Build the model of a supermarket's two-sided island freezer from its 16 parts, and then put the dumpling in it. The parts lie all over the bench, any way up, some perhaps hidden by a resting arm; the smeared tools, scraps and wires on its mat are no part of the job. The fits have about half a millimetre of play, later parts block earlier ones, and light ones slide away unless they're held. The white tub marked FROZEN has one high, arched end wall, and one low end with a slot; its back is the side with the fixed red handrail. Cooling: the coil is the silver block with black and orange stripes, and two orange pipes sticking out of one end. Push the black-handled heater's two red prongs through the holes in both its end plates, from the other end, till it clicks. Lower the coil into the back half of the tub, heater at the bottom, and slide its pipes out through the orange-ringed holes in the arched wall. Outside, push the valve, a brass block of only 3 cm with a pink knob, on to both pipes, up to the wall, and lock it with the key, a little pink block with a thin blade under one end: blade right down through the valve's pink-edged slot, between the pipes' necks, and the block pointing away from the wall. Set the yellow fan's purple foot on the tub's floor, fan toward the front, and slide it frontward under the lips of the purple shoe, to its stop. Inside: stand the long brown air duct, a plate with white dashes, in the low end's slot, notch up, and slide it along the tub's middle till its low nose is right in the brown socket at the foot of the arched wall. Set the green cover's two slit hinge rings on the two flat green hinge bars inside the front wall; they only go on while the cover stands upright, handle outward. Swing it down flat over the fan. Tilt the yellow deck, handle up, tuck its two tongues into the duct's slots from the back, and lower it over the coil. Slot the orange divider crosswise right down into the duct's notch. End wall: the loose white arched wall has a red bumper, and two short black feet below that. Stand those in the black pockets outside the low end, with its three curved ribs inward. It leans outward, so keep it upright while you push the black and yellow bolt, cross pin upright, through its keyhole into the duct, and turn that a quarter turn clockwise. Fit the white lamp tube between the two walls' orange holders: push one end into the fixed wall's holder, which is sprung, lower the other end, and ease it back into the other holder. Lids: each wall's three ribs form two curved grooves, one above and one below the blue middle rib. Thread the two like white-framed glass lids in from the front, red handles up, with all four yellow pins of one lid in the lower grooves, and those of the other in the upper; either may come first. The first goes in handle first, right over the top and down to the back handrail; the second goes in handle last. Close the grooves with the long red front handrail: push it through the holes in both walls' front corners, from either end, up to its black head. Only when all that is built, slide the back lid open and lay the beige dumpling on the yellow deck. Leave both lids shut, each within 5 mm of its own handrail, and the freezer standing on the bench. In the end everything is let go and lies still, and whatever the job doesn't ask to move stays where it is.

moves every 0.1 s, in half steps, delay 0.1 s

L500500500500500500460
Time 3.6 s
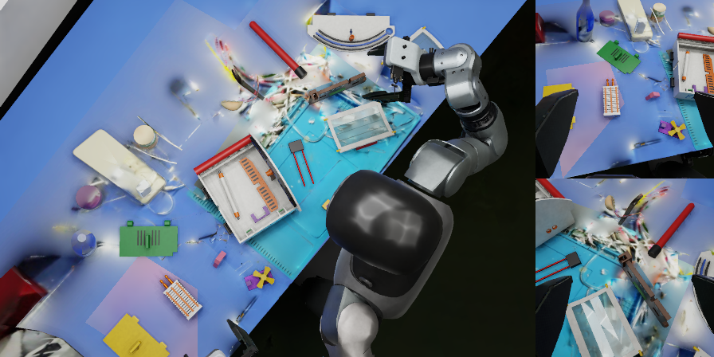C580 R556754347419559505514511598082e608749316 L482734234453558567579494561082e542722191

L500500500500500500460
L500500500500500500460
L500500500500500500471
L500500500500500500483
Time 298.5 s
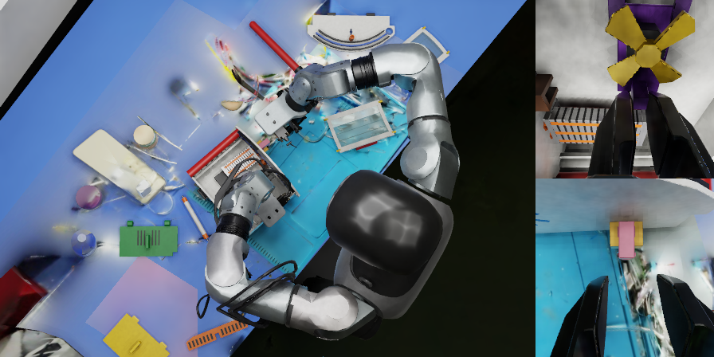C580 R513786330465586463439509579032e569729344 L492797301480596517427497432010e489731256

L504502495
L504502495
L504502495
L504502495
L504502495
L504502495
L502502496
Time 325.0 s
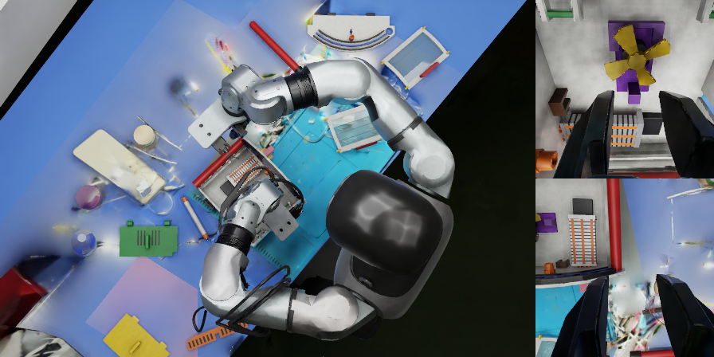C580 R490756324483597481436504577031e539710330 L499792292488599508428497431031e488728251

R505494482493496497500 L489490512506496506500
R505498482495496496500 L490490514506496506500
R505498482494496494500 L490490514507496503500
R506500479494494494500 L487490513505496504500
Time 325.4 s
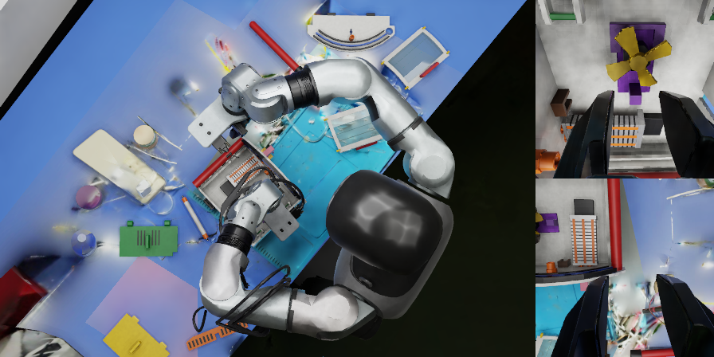C580 R490755324482596480436504577031e539710330 L500792292488599508428497431031e488728251

R506502479494494494500 L487490513505496504500
R506502479495494496500 L489490512505496504500
R506502479495494496500 L490490514507498503500
R506502479493494497500 L490490514507498503500
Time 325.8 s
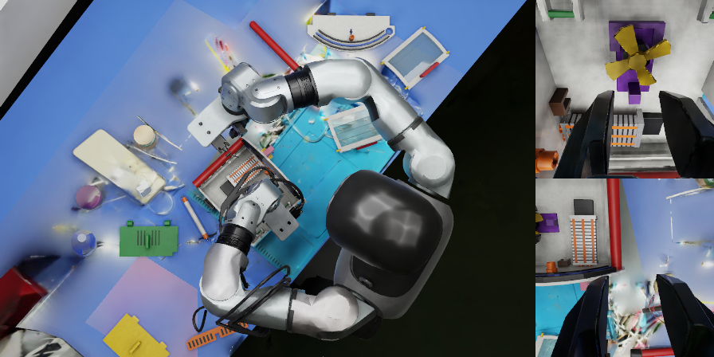C580 R490755324483597480436504577031e539710330 L500792292488599508428497431031e488728251

R504500481493494497500 L490490514507496503500
R504500481492494496500 L489490512505498504500
R506504479494494494500 L487490513506496506500
R504504481494496494500 L487490513506496506500
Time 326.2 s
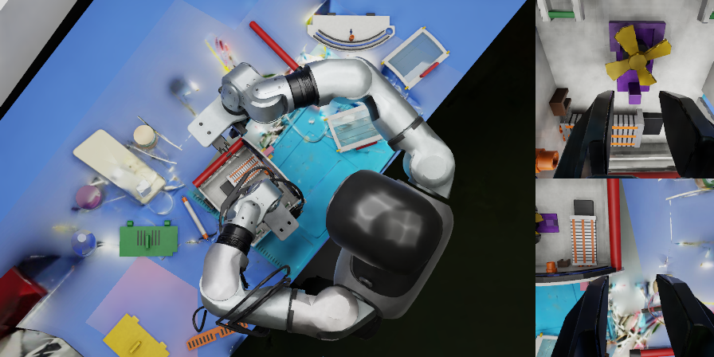C580 R490755324482596480436504577031e539710330 L500792292488599508428497431031e488728251

R506504479494494494500 L487490513508496504500
R506502479494494494500 L490490514507498503500
R506502479495494496500 L490490514505496504500
R506504479493494497500e499502498 L490490514505496504500
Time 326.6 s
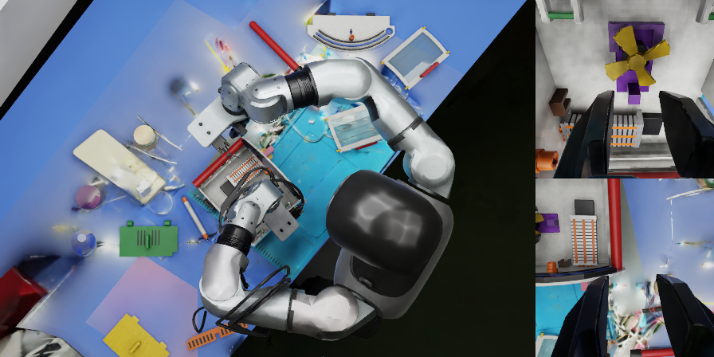C580 R490755324483596480436504577031e539710330 L500792292488599508428497431031e488728251

R507508478489494495500e499508503 L490490514505498504500
R509516477483494497500e503516508 L487490513507496503500
R512524475478494496500e506526513 L487490513507496503500
R514528474474492498500e511534517 L490490514505498504500
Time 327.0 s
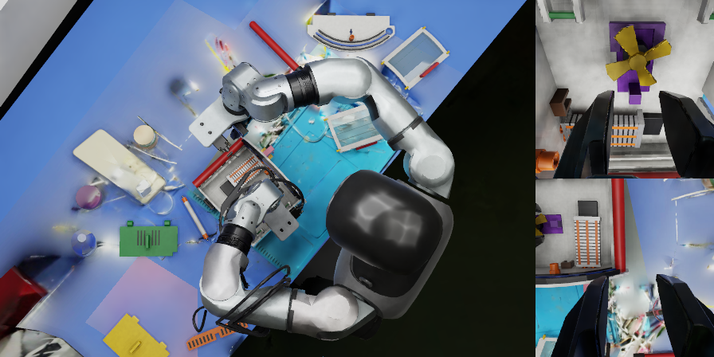C580 R491757323483596476436508577031e540712331 L500792292488599508428497431031e488728251

R516528473471492500500e516540521 L490490514505498504500
R518528476468494502500e523544523 L490490514505498504500
R519528478464496504500e527548523 L490490514507498503500
R521526481464496507500e534552523 L490490514507498503500
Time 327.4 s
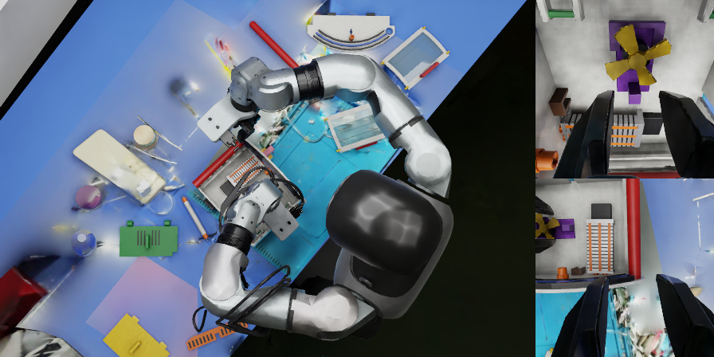C580 R493763323483592465437517576031e543718335 L500792292488599508428497431031e488728251

R522524486463498510500e542554523 L490490514505498504500
R524520493466502513500e549554520 L489490512506496506500
R530516502468504517500e557554517 L489490512506496506500
R534514511472508519500e564552513 L489490512507496503500
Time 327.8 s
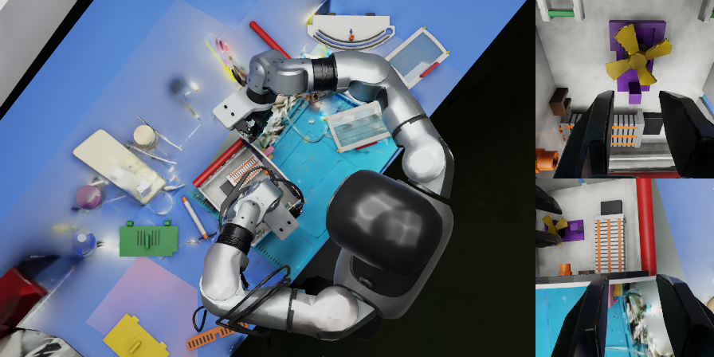C580 R499771325476582448441530575031e552729339 L500792292488599508428497431031e488728251

R537510519477510520500e566548509 L487490513505496504500
R542506527482512519500e570542504 L487490513505496504500
R549504537488512518500e575534501 L489490512505496504500
R557502542494514516500e577526497 L490490514507498503500
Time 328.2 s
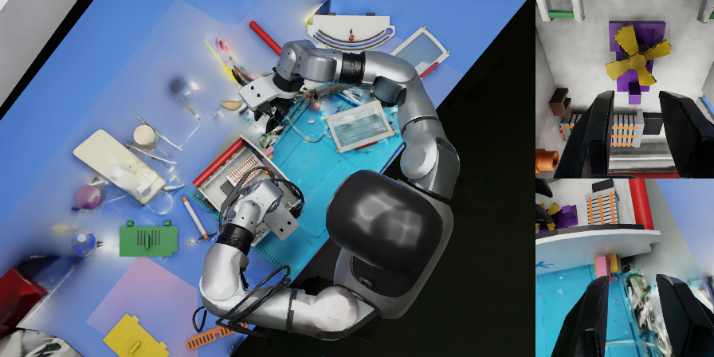C580 R508777332463574443448534578031e565738341 L500792292488599508428497431031e488728251

R562500543498514516500e578520494 L490490514507498503500
R568498544504512514500e577514489 L487490513506496506500
R569492546508510512500e573506487 L489490512506496506500
R572490543513508508500e569498485 L487490513506496506500
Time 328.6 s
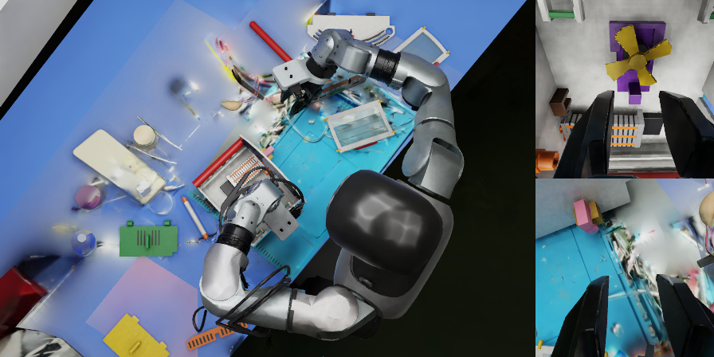C580 R521781343452573451457530585031e580741340 L500792292488599508428497431031e488728251

R573486541515506504500e567492484 L487490513507496503500
R571484534517504503500e561486483 L487490513507496503500
R567480528517500501500e554484483 L487490513505496504500
R562480524516498499500e548482482 L488490515506496506500
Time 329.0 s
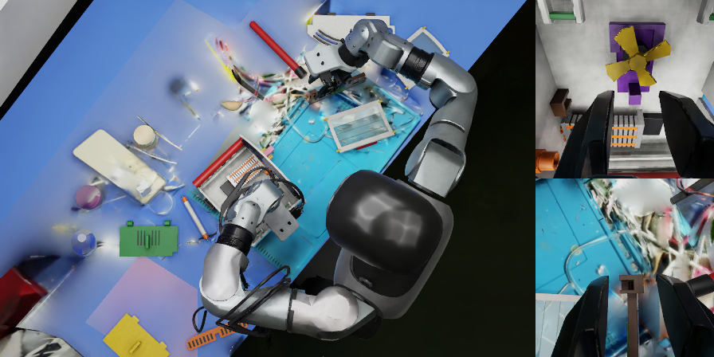C580 R536781352449578463464520591031e592739337 L500792292488599508428497431031e488728251

R555478518517496496500e540480485 L489490512505498504500
R549480513514496496500e536480486 L490490514507498503500
R542482506511494495500e530482487 L490490514505498504500
R533484502508494497500e522486490 L487490513506496506500
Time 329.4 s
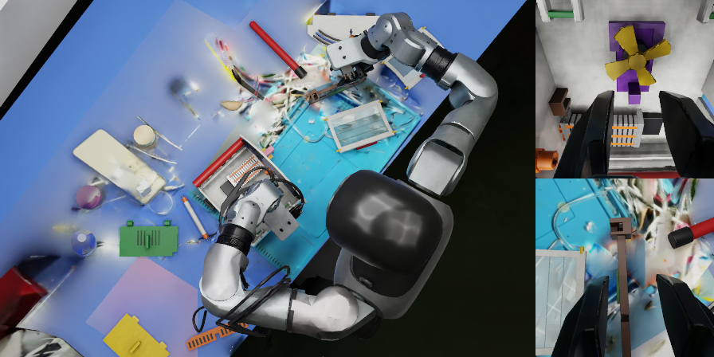C580 R546779358452584474466510594031e599736335 L500792292488599508428497431031e488728251

R524488496505494497500e516488492 L489490512505496504500
R516490492501494497500e511492495 L488490515507498503500
R509494489497494499500e507496496 L489490512505498504500
R506498487494494499500 L489490512506498506500
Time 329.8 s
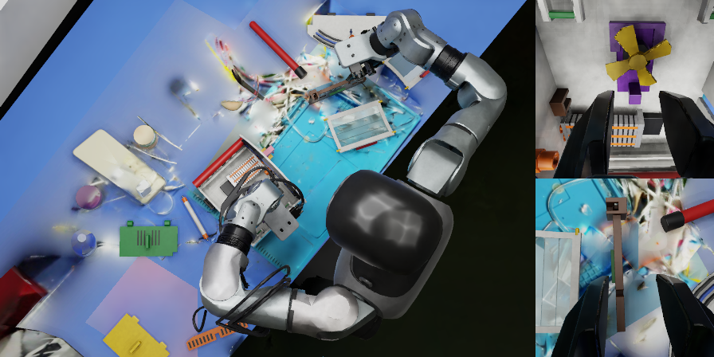C580 R550777359453586478466505594031e601734334 L500792292488599508428497431031e488728251

R504500485494496499500 L490490514505496504500
R506502484494496499500 L488490515508496504500
R506502484494496499500 L487490513505496504500
R504502485494496499500 L487490513505496504500
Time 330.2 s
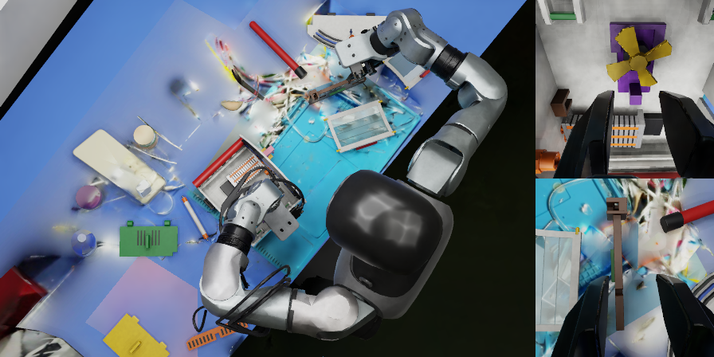C580 R550777359453586479465504594031e601734334 L500792292488599508428497431031e488728251

R504502485494496499500 L487490513505496504500
R504502485493496500500 L490490514507498503500
R504502485493496500500 L490490514507498503500
R504502485493496500500 L493492512505498504500
